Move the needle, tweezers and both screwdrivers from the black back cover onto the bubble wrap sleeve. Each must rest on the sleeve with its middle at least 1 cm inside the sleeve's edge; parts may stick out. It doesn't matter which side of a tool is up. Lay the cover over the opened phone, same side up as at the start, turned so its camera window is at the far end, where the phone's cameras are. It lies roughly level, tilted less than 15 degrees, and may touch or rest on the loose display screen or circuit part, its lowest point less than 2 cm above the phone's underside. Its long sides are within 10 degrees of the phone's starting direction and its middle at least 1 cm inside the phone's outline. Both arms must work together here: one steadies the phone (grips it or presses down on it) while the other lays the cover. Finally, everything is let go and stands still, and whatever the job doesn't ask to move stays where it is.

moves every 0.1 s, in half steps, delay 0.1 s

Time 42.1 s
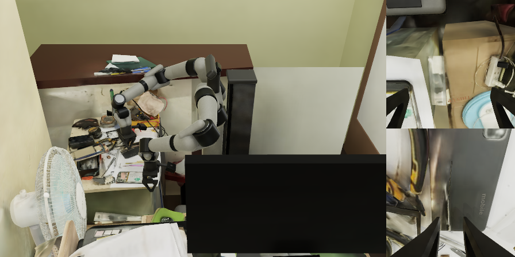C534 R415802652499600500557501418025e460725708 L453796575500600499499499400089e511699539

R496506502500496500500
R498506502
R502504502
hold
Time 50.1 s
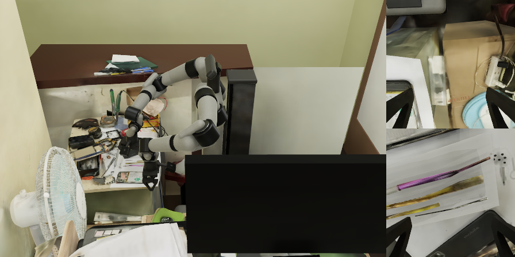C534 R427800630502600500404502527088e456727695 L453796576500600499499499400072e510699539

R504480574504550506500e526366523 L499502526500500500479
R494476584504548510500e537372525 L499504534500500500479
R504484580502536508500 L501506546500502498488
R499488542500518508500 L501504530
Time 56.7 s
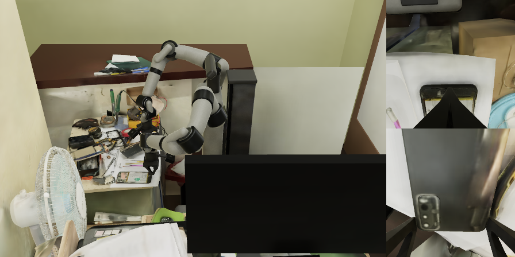C534 R439801663500600500426500568076e472685696 L451802599500600499498499400000e497708540

R474488488500460500490
R472490484500458502490
R470492477500458502490e494504494
R470494477500460502490e492508496
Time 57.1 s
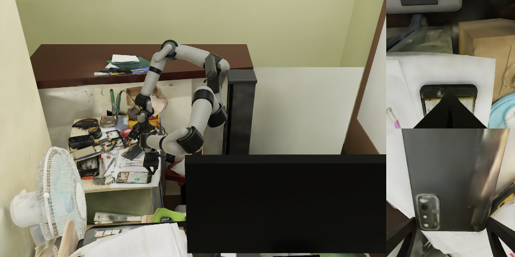C534 R434800660499600500409499542076e472685694 L451802599500600499498499400000e497708540

R470496473500462500490
R472498478502460498490
R469496467500458500490
R469496465500458502490
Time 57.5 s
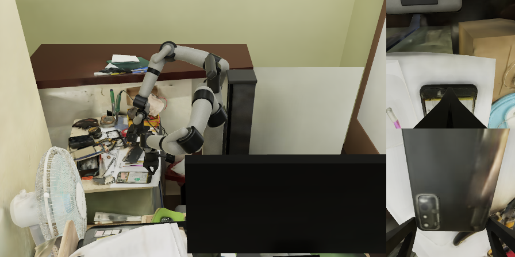C534 R429800655500600499401501515076e470686691 L451802599500600499498499400000e497708540

R467494467500460502490e490506484
R469494463502460500490e490510486
R467496455500460500490
R469498453498458500490
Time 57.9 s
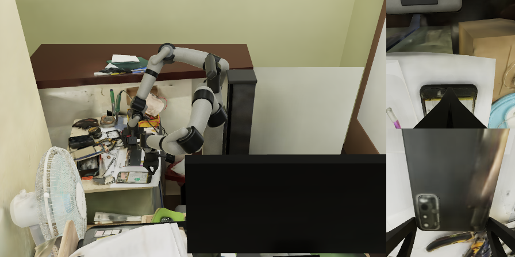C534 R423800650500600501401500489076e468686688 L451802599500600499498499400000e497708540

R471496451498458500490
R471496453500460500490
R471498449500460500490
R473498446500460500490
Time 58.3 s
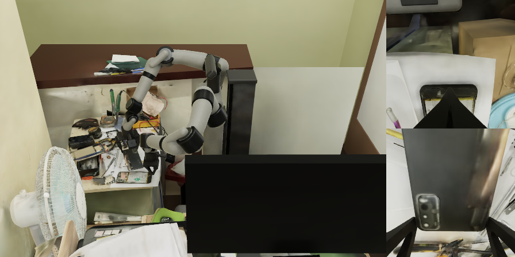C534 R417800642500600500408500461076e466688683 L451802599500600499498499400000e497708540

R475496444500460502490
R475496442500458502490
R477496442498458500490e484526480
R479496442498460500490e484528482
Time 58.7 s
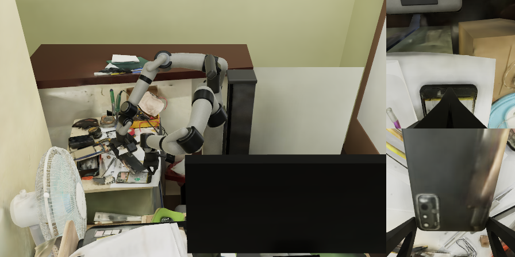C534 R411799630499600501426500432076e464693676 L451802599500600499498499400000e497708540

R481498444500462498490
R483500444500460500490
R485496438498458500490
R491498440500458500490
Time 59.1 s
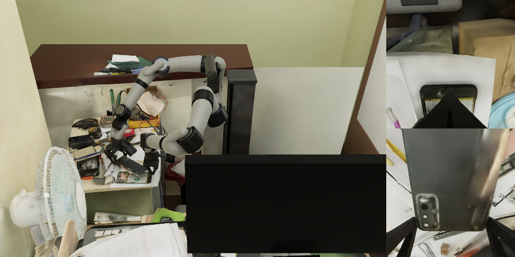C534 R408800620500600501449500414076e461698671 L451802599500600499498499400000e497708540

R489498442500460500490
R493498440498460500490
R495498442498460500490
R499498448500464500490
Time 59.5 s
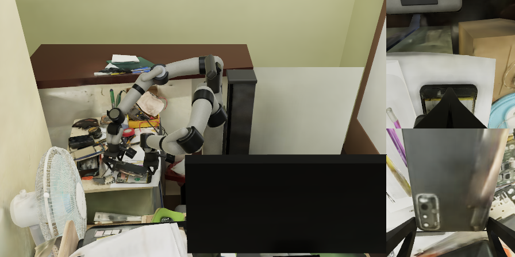C534 R406800610499600501476500403076e460704664 L451802599500600499498499400000e497708540

R501498462500476500490
R501500468498480500490
R498500472498480500490
R498498472498482500490
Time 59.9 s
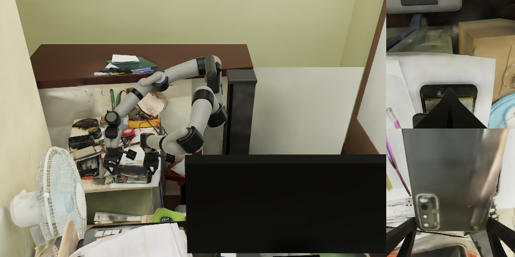C534 R406800605499600501491501400076e460708658 L451802599500600499498499400000e497708540

R502498472498484500490
R502498478498490500490
R500502486
R498506492
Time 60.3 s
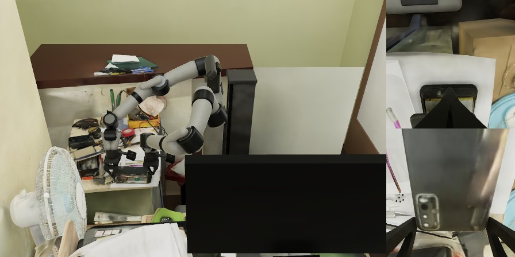C534 R406801602499600502501502400076e460711654 L451802599500600499498499400000e497708540

R498506494
R498506492
R498506492
R498504492
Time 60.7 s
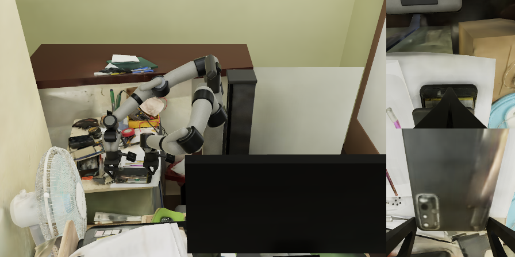C534 R406803602499600502501502400076e460713654 L451802599500600499498499400000e497708540

R498498492
R498496494
R498494492
R498494494
R498496494
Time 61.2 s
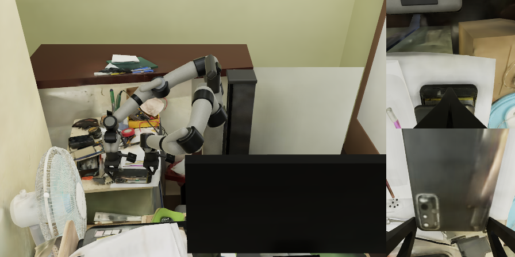C534 R406803602500600501501501400076e460713653 L451802599500600499498499400000e496708540

R500498496
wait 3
R498498496 L494506502
R498500492 L488512504
R500500492 L490516502
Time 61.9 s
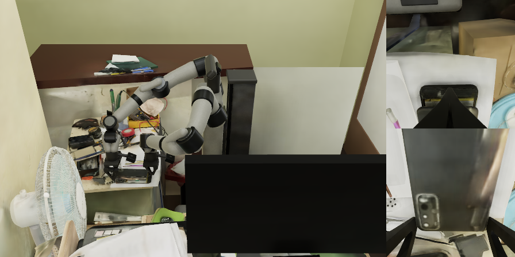C534 R405802600499600500500500400076e460713653 L450804600500600499498499400000e496709541

R504504498 L494516502
R504506502 L498512500
R504508502 L502512498
R504506502 L500506498
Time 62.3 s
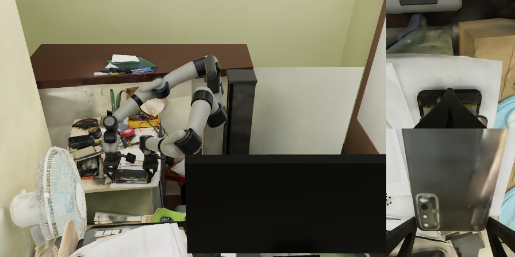C534 R405803600499600500500500400076e460714652 L450806600500600499498499400000e494710541

R506508502 L502504498
R508510502 L502504498
R508512502 L502504498
R506514502 L502504498
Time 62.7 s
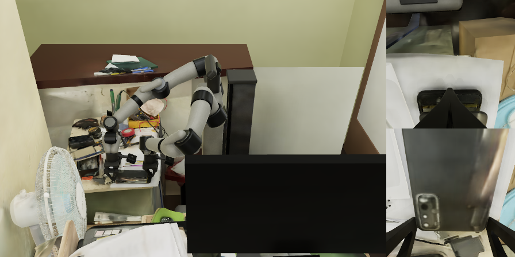C534 R407804599499600500501500400076e460714652 L450806600500600499498499400000e494710541

R502514502 L502504498
R504512502
R502508504 L502504498
R498504504 L502502498
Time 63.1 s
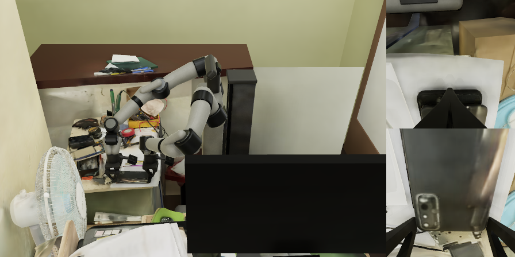C534 R407805599500600500501500400076e460714652 L450806600500600499498499400000e494710541

R500504502 L502502498
R500504504
R500504504
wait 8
L504506498
L504508498
L506508498
